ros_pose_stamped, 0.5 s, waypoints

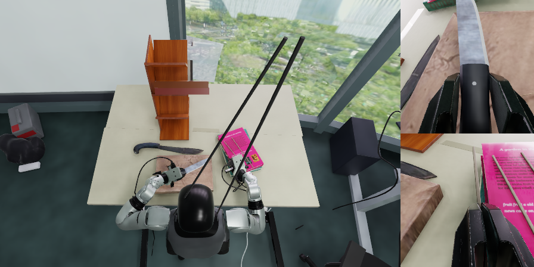R 318 -149 88, 82 39 -42, 43 -90 0, 3. L 246 81 88, 51 -69 -51, -86 -39 -33, 27. Camera -176 2 1170, 51 0 -86, 3 -100 2
right_pose: {position: {x: 0.3185, y: -0.1493, z: 0.0876}, orientation: {x: -0.821, y: -0.186, z: -0.526, w: 0.121}}
right_gripper: {position: 0.0025}
left_pose: {position: {x: 0.2455, y: 0.0806, z: 0.0879}, orientation: {x: 0.685, y: -0.536, z: 0.476, w: 0.134}}
left_gripper: {position: 0.0267}

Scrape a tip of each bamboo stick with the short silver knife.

right_pose: {position: {x: 0.2823, y: -0.0704, z: 0.0931}, orientation: {x: -0.816, y: -0.189, z: -0.532, w: 0.123}}
right_gripper: {position: 0.0000}
left_pose: {position: {x: 0.2657, y: 0.0506, z: 0.1099}, orientation: {x: 0.587, y: -0.608, z: 0.530, w: 0.063}}
left_gripper: {position: 0.0000}
